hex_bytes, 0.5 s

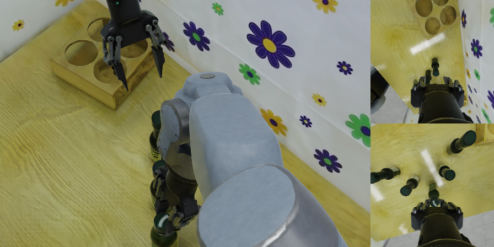R -34 931 389, -23 97 -12, 44 0 -90, 31. L -72 847 618, 17 93 -34, 89 0 45, 61. Camera 1065, 0 85 53, 100 0 0

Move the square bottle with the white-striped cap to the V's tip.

7BB8116C280780680065B80080080080080080065D
